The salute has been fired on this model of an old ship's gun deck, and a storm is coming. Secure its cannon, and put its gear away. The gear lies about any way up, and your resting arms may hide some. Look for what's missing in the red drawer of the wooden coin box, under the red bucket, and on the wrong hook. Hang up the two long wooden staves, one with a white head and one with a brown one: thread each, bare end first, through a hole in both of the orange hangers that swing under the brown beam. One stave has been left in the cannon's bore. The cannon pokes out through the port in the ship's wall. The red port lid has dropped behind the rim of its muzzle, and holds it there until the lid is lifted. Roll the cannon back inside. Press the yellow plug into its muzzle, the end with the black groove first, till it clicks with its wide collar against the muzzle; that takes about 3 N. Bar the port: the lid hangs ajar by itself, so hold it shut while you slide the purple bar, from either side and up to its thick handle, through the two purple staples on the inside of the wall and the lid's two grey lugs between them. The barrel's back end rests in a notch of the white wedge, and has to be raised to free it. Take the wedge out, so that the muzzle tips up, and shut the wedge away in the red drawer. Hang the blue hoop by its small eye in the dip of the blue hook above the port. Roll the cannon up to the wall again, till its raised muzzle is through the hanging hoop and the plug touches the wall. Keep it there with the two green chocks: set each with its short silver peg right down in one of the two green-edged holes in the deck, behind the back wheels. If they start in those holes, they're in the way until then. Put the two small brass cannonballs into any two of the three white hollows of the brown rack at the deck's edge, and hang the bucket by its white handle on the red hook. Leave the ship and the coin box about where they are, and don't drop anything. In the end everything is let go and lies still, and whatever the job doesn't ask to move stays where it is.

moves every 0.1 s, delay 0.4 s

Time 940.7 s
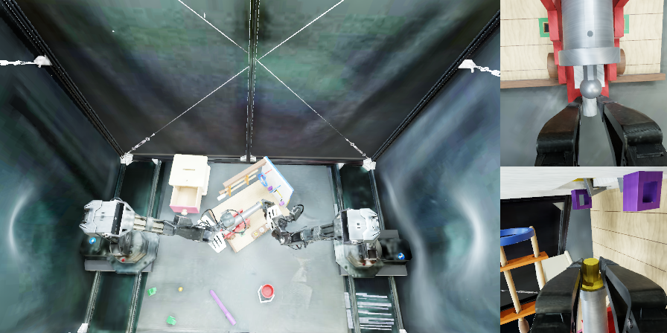C564 R517795356467543584519590461015 L473806319529593520558499419013

R498499497
R498499497
R498499497
R498499497
R498499497
R498499497
R498499497
R498499497
R498499497
R498505497497499504490
R497509497495499507490
R497512497494499508490
R498510497495498505490
R498510496495498505490
R498511496495498505490
R498511496495498506490
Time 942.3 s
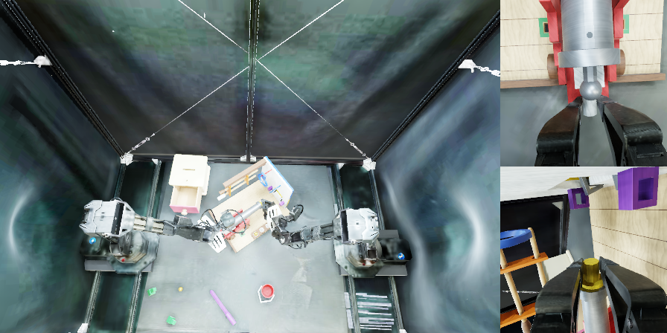C564 R517797356465543583513590458015 L473806319529593520558499419013

R498511497495498506490
R501509498496499505490
R503507500497500502490
R504505502
R505505502
